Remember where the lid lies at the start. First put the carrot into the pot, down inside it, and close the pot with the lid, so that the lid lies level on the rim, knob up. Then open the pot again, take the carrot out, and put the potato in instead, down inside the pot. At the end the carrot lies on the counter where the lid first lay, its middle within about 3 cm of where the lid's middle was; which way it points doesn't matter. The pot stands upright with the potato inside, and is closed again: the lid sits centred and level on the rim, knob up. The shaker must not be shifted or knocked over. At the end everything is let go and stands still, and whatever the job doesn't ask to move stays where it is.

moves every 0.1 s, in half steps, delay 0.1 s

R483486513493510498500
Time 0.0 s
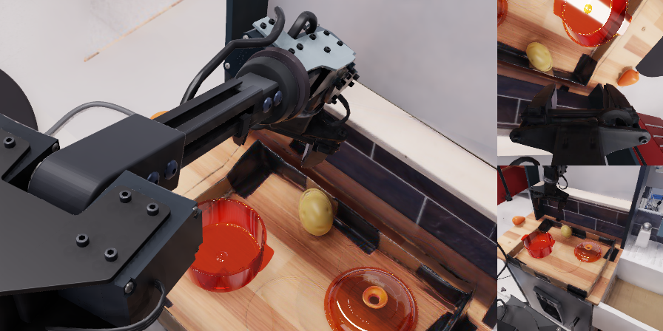C552 R499627352486594532404479521053

R462474527483518499500
R443478543482516497500
R434494547481516497500
R450506535483508499500
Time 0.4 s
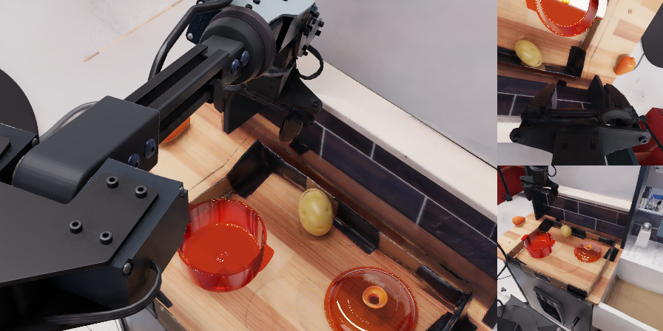C552 R494622358493596527410483539053

R450510537485510498500
R445512540481520497500
R450512535484510496500
R450518535484510496500
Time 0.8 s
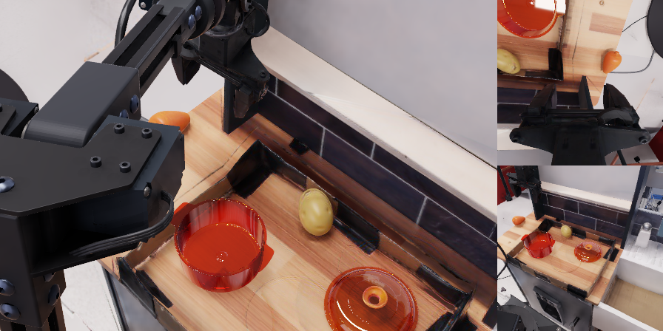C552 R485623366497598518416488552053

R449520539481518497500
R455522531483510499500
R458536526484512496500
R463544525482518495500
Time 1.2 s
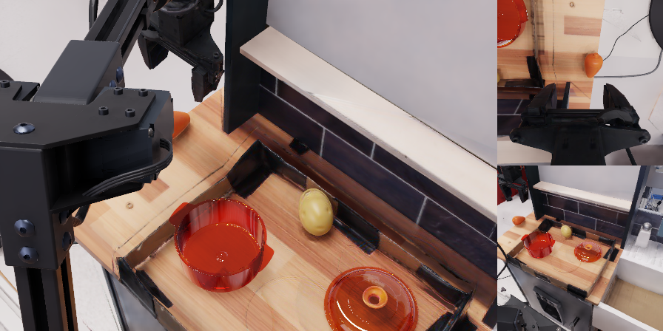C552 R477626374499600509423494564053

R465542522482512497500
R478542510489504499500
R492540500
R495534495
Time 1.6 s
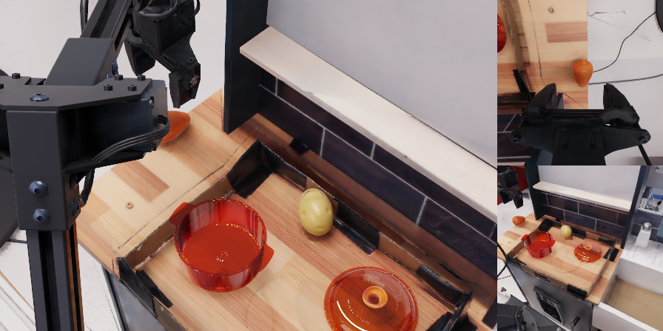C552 R473633377501600501429500570053

R495530495
R497526497496500499500
R495520497
R495520497
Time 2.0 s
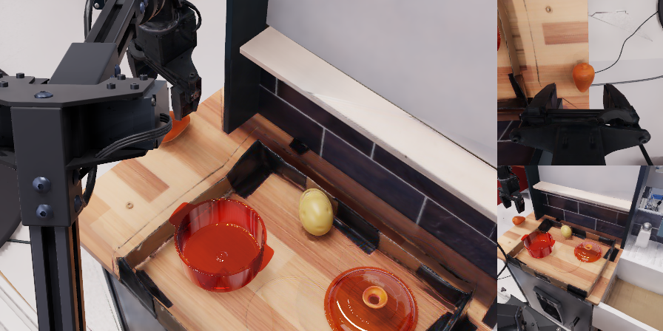C552 R473637377501600501429500571053

R495520497
R495522497
R495522497
R495516497
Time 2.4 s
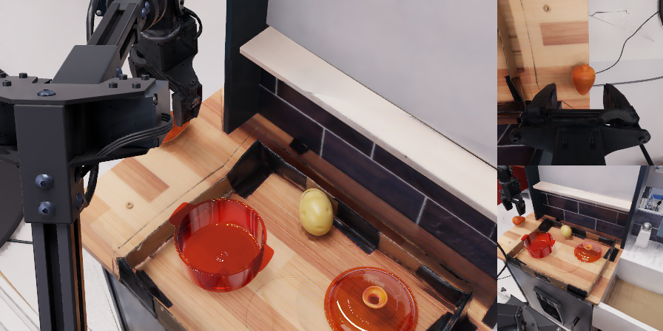C552 R473640377501600501430500571053

R495510497
R496508499
R496508499
R495504497
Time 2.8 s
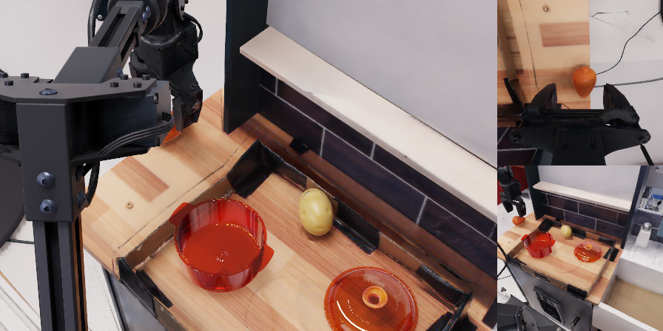C552 R473642377501600500429501571053

hold
hold
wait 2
R500512500
R500524500
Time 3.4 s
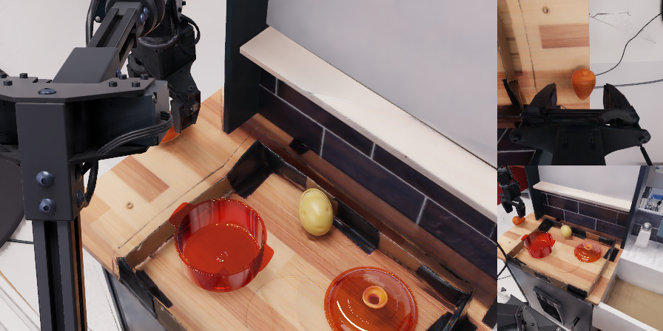C552 R472642377501600500429501570053

R500526500
R499522498
R498516499
R498514499
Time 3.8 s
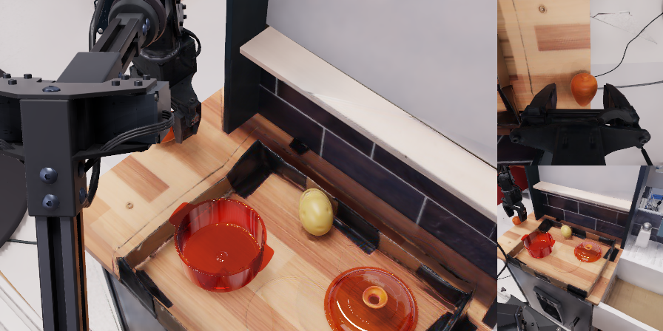C552 R472646377501600499429501570053

R500516500
R500516500
R500516500
R499510498
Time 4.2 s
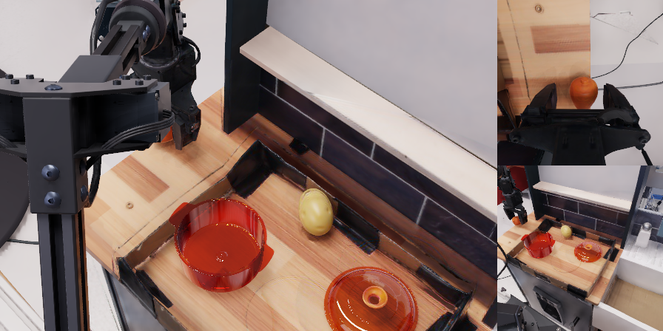C552 R472649377501600499429501570053

R499506498500500500462
R500502500502500499462
R500500500502500499476
R500500500500500500485
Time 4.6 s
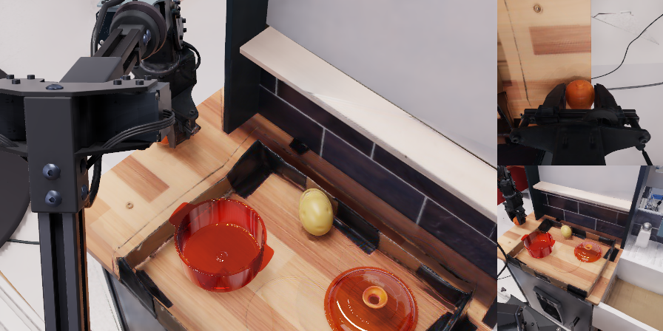C552 R472650377501600500429501570031

R500500500500500500485
R500500500500500500486
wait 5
R501462502
R501424504502500499490
R512414478502492501490
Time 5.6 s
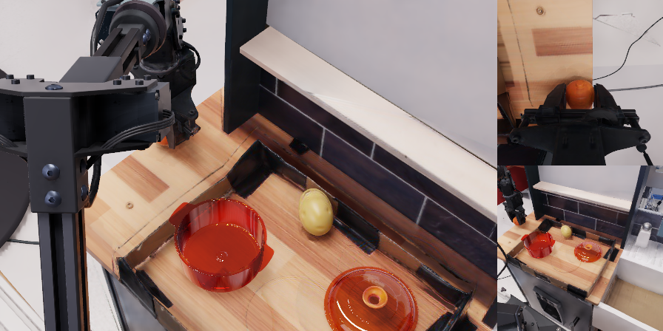C552 R472646376501600497429503570030

R525418449503482503490
R532444435502480501490
R540464435504486501490
R531476448504488501490
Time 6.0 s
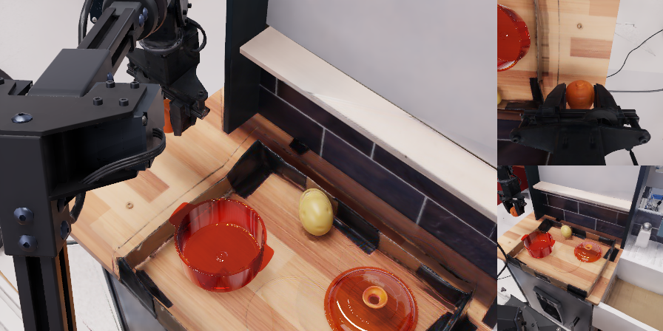C552 R475635366501600498420502560030

R529482448504488501490
R531488439504486501490
R531488439504488501490
R531492439502488501490
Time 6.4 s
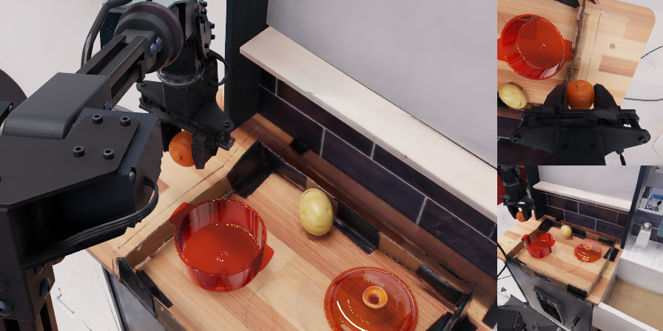C552 R480633354502600500414502550030

R529498442502488501490
R528498451502492501490
R517496470
R513502480504496501490
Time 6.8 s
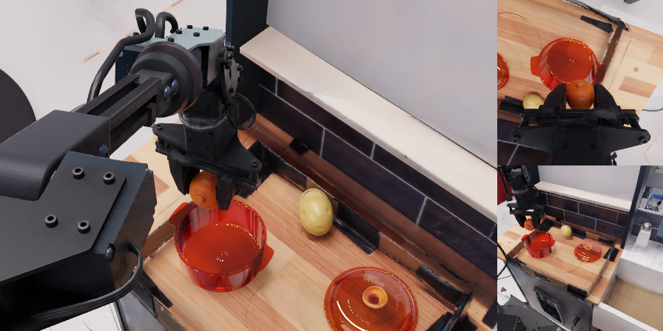C552 R485634343502600499409502542030

R512508478504494501490
R512508478502496501490
R510504483
R506506492
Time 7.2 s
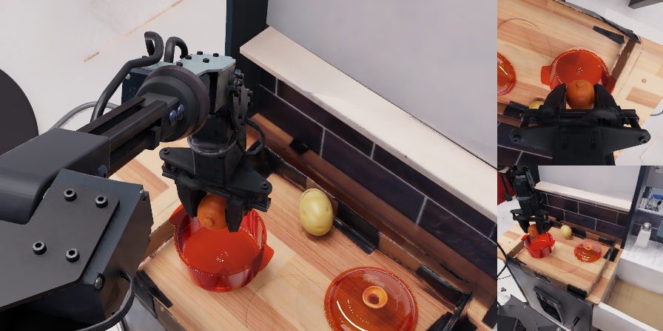C552 R486636339502600500407502538030

R504510499501502502490
R502512499
R502512499
R501516498499500502490
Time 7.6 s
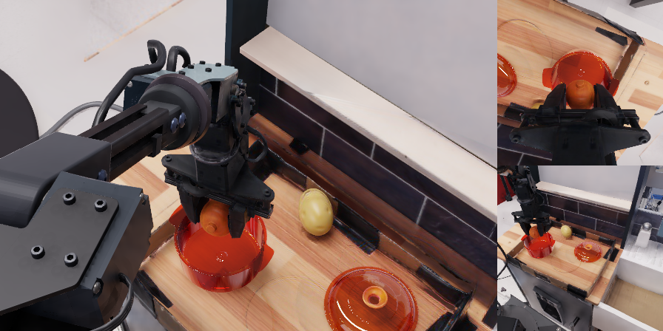C552 R487637339503600501407502538030

R502512499
R502504499
hold
hold
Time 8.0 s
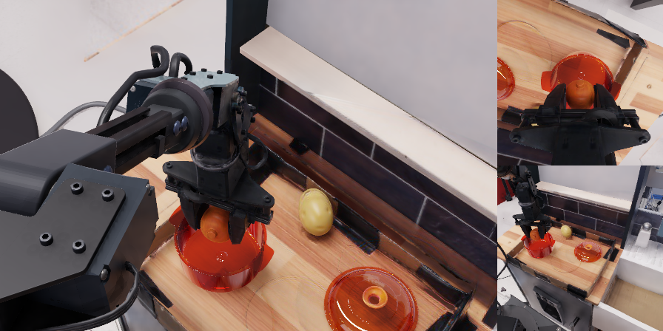C552 R487639338502600500407502537030

hold
R502518499
R502530499
R501530498
R501524498
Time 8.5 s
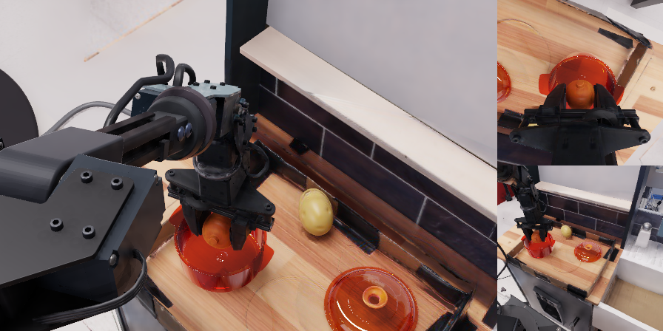C552 R487643338502600500407502537030

R500522500
R502520499
R499516498
R500510500
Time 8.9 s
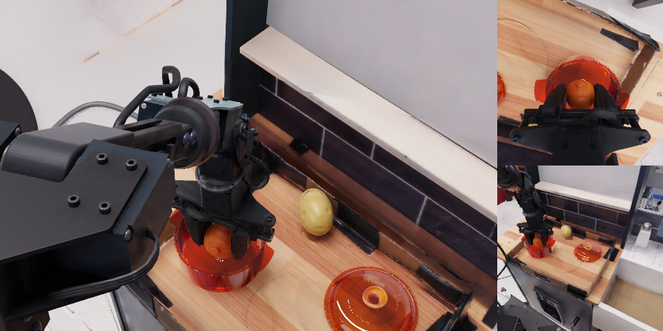C552 R487646338502600500407502537030

R499512498
R500514500
R500512500
R500508500501500502514
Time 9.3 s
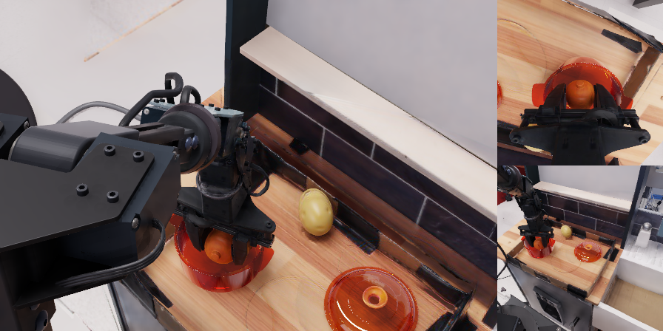C552 R487648338502600500407502537030

R498504501501500502506
hold
hold
hold
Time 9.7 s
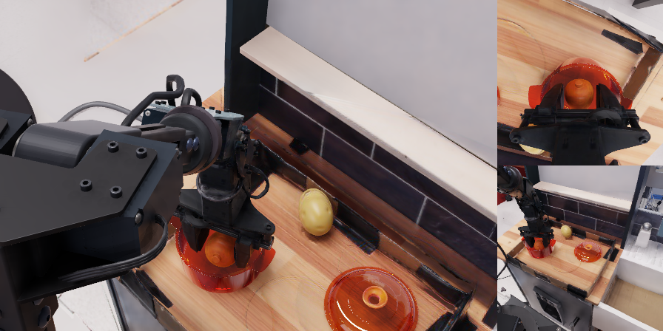C552 R487649338501600500407501537036

hold
R503488503
R505474509502500499500
R504450507
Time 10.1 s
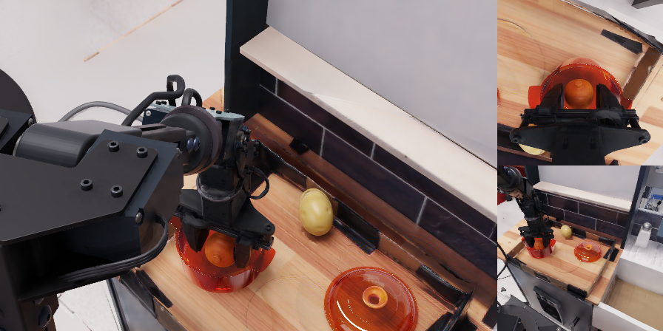C552 R487649338501600500407501537036

R505430505503500497500
R529426494
R553430483
R570452474
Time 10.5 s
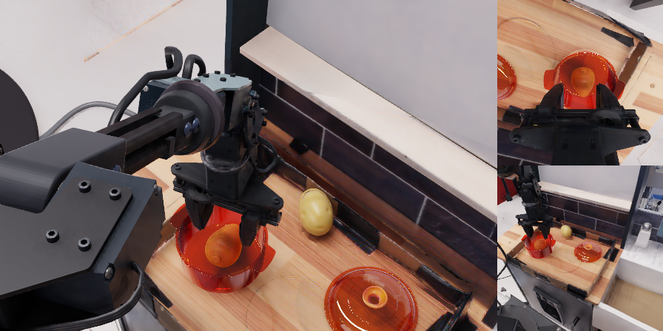C552 R490638338501600500407501536036

R572470474
R562482476
R561490474500502500500
R567498471499502502500
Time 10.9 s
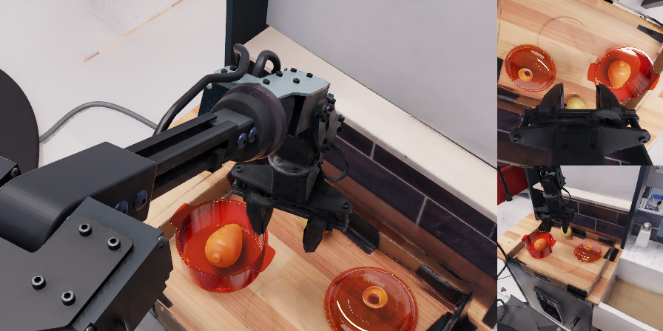C552 R503633333502600501407502536036

R563504472
R560510477
R557510480500502500500
R551510484
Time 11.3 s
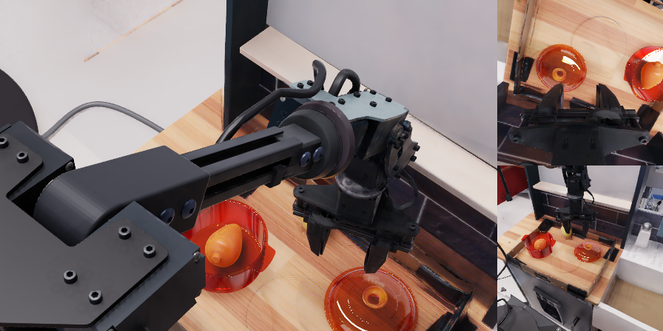C552 R515634328502600500407501536036

R535506490501502498500
R517514493
R509520493500500500500
R504524493
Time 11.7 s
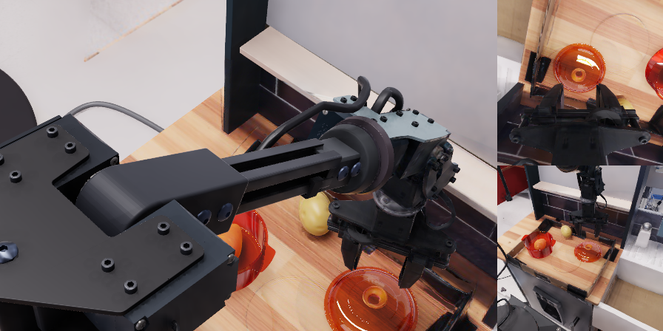C552 R521636326503600501407502537036

R502520493
R501516496
R499514498
R498514499
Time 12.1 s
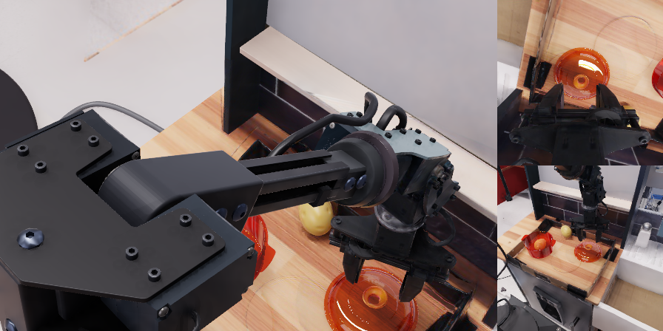C552 R522640325502600500407502537036

R498514501
R501512502
R498506501
R498502501
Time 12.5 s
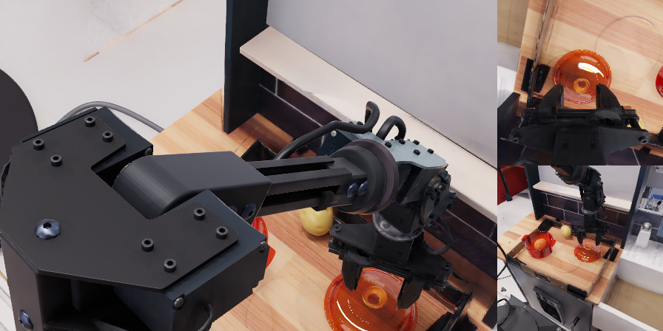C552 R522642325502600500407502537036

hold
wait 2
R499510502
R497518503
R497520503
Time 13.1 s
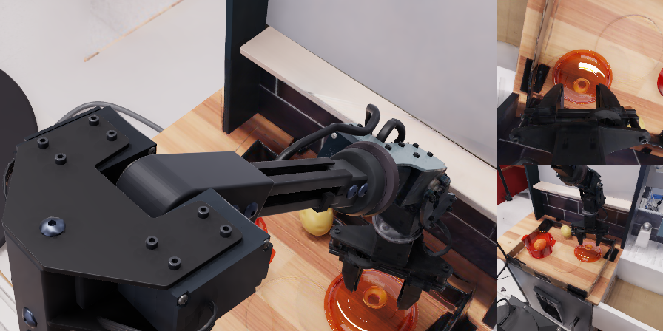C552 R522644325502600501407502537036

R497518503499498502500
R496512501
R498510501
R499512502
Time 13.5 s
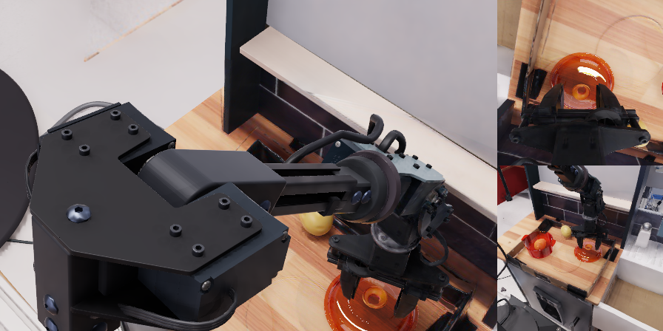C552 R522647325501600500407501537036

R496516501
R496512501
R496506501500498500472
R497502503500498500472
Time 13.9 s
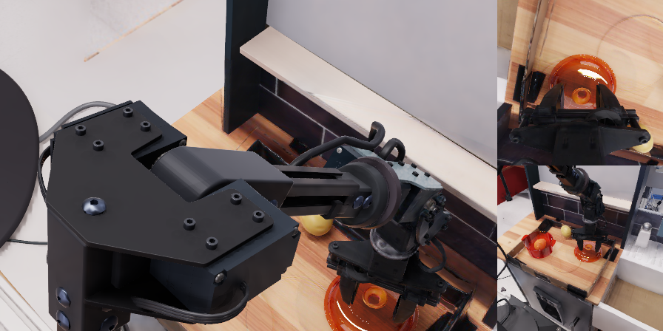C552 R522649325501600500407501537023

R497502503500498500485
R498502501500500500488
R498502501498500501488
R499500502500498500488
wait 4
R504462501
R508426500499500498490
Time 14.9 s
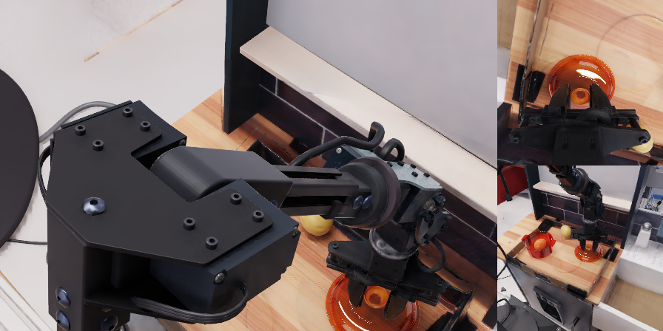C552 R521649324500600499407500537021

R480412512501494496490
R455408525505490495490
R437438526501488498490
R436464522499490496490
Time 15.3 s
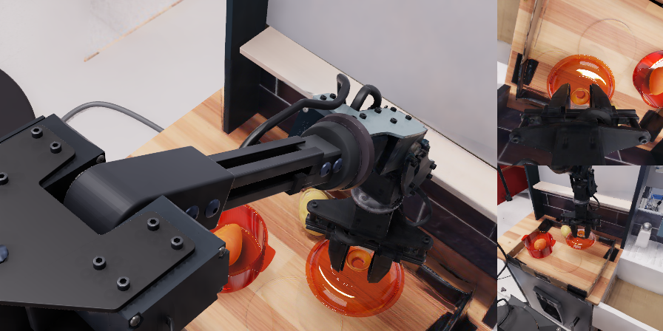C552 R513634329501600501405500532021

R438476517498490499490
R436482516498490499490
R433486521499490498490
R438486522499490498490
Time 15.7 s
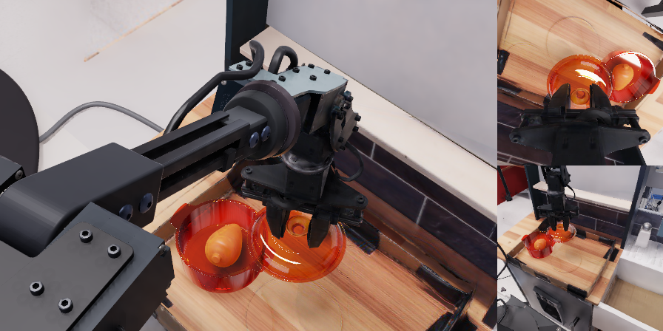C552 R502631333501600500404500527021

R449494518499492498490
R463500515499494498490
R470502512
R477502508499496498490
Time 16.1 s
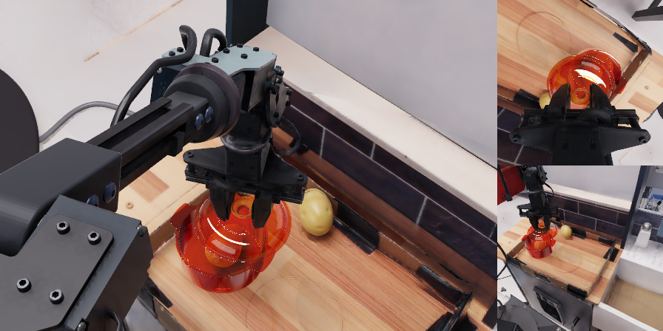C552 R491631337500600500402500522021

R489500505
R495506504
R496510501
R496512501
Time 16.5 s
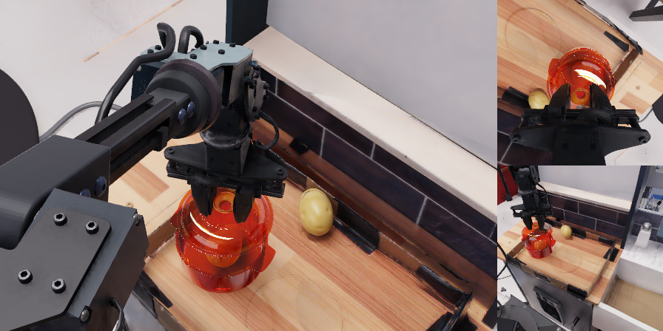C552 R488632338500600501402500519021

R498510501
R502510499
R503512497499500498490
R504510499
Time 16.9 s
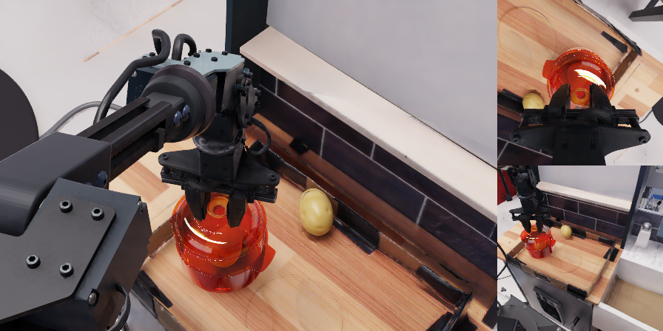C552 R487634338500600501402500519021

R504504499
R504498499
R506498498
R506498498
R504498499
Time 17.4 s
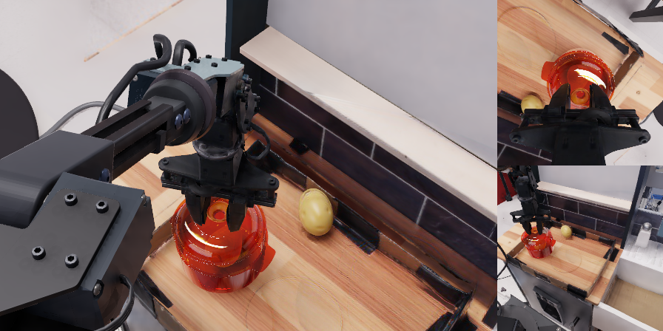C552 R487636338500600500402500519021

hold
hold
R504504499
R506510498
R506514498
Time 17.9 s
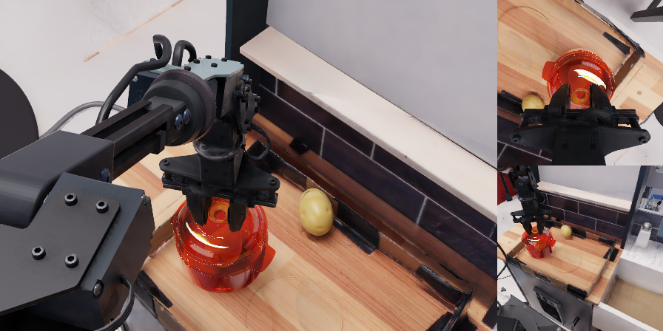C552 R487636338501600500402501519021

R503516497
R503516497
R503510497500502500514
R501506498500502500513
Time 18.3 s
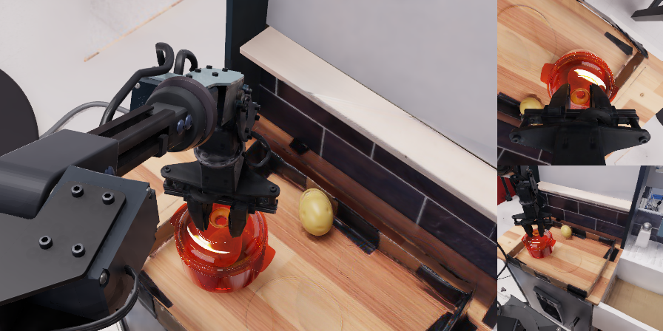C552 R487638338501600501402501519022

R502504499498500501509
R504502499
hold
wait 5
R501476502502500499500
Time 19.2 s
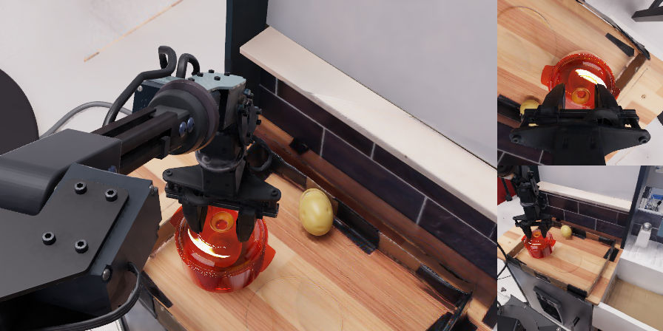C552 R487639338501600500402501519032

R502454506
R502456506503500497500
R503466503
R500480500
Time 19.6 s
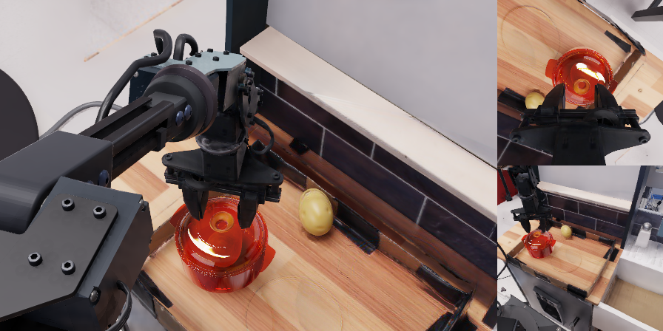C552 R488633338502600500402501519032

R500488500
R500494500
R500494500
R500494500
R500494500
R500496500
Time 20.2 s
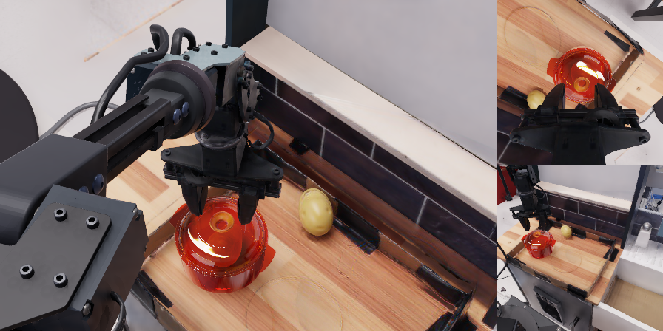C552 R488632338502600501402502519032

hold
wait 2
R498512501
R498524499499500502500
R495528497
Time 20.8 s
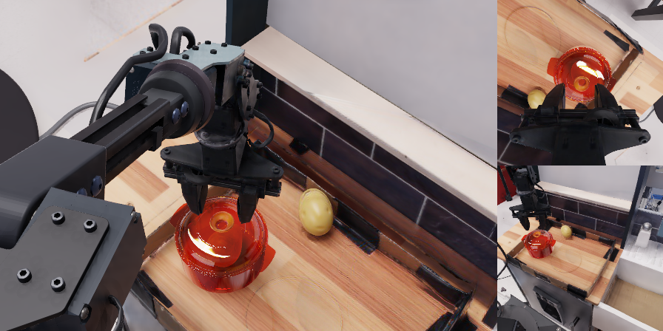C552 R488632339502600502402502519032

R496528499
R494526500
R494520500
R494520500
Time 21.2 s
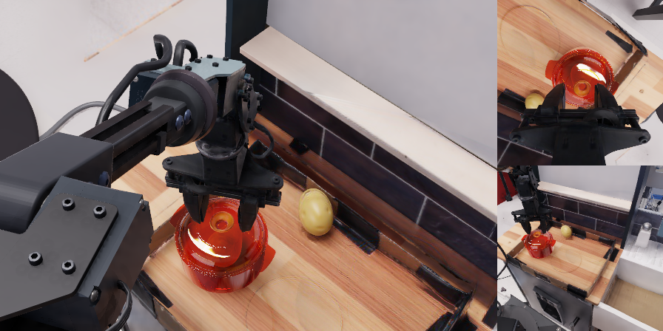C552 R488636338502600501402502519032

R494522500
R494524500
R494518500499498502500
R496512499499498502476
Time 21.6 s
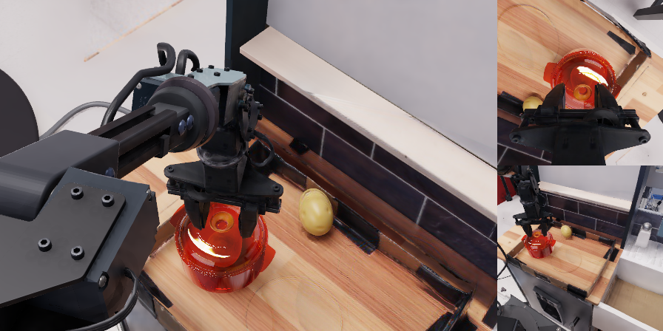C552 R488638338502600501402502519032

R496510499499498502476
R494508500499498502487
R494508500501498502488
R494508500501498502488
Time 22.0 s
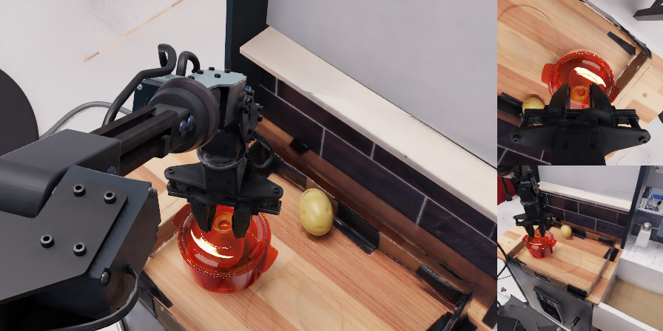C552 R488638338502600501402502519021

R496508499499498502488
R496508501
R496506499
R498506499
R498504499
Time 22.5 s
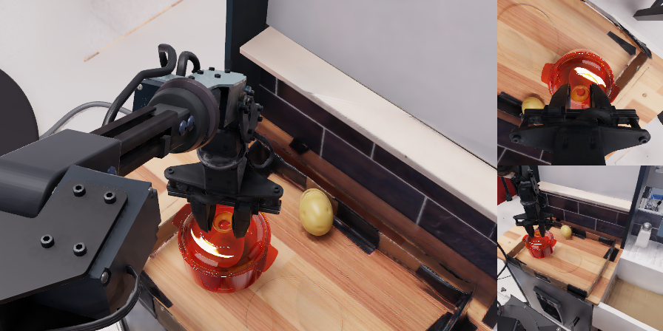C552 R488638338502600501402501519021

R498504499
hold
R502492506
R505480511
R501452510499500498490
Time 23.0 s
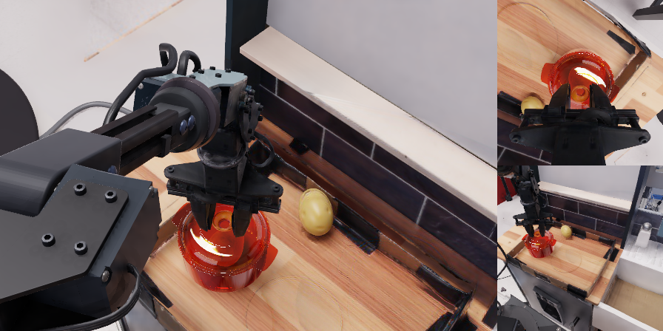C552 R488638339501600501402501519021

R499424511503502495490
R477444529505506495490
R455470548505510496490
R447486548501506498490
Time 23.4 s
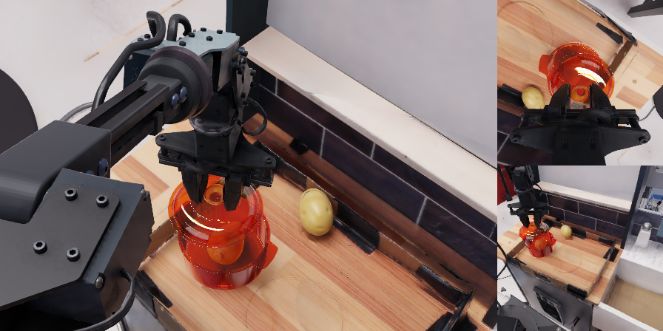C552 R485632343500600500403500523021

R451498549501508496490
R452502551503510497490
R450504551505508496490
R470496533505502496490
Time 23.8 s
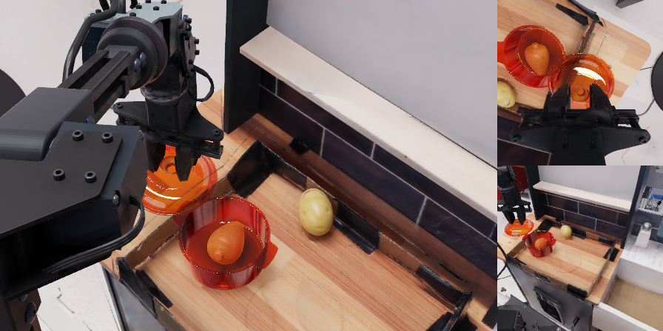C552 R474634352499600500405500531021

R476510525503502495490
R479520529505508495490
R475524528503506497490
R485510521
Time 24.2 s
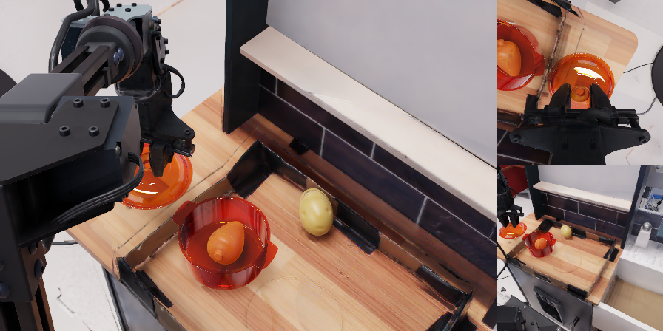C552 R469640357500600499407500536021

R496508509503502497490
R501508504
R501508502
R500506500501502496490
